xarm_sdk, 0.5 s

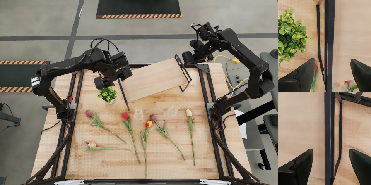R 243 -273 219, 9 35 -93, 32 -90 -30, 46. L 116 126 225, 11 -19 -98, 33 -92 22, 47. Camera -255 12 917, 41 0 -91, 0 -100 0
right.set_servo_cartesian([243.3, -272.7, 219.0, -162.1, -11.2, 15.8])
right.set_gripper_position(483)
left.set_servo_cartesian([115.5, 126.2, 224.9, 167.5, -1.9, 20.1])
left.set_gripper_position(486)

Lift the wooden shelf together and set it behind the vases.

right.set_servo_cartesian([251.1, -255.0, 184.7, -162.0, -11.3, 15.7])
right.set_gripper_position(283)
left.set_servo_cartesian([118.3, 119.0, 185.8, 167.4, -1.8, 20.1])
left.set_gripper_position(283)
